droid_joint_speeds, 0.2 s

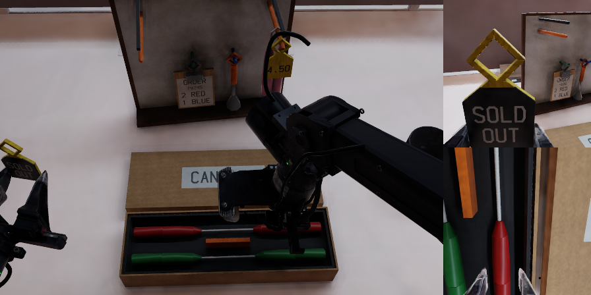R joints 33 110 92 -62 -3 -58, 327 -75 83, 6 12 -99, 100 3 6, 26. L joints -4 41 13 29 6 -1, 309 266 219, 99 -16 0, -16 -99 0, 43. Camera 4 -1 721, 58 2 -82, 2 -100 -1

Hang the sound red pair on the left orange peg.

[0.00, 0.02, -0.21, 0.23, 0.00, -0.03, 0.71, 0.00, 0.00, 0.00, 0.00, 0.00, 0.00, 1.00]
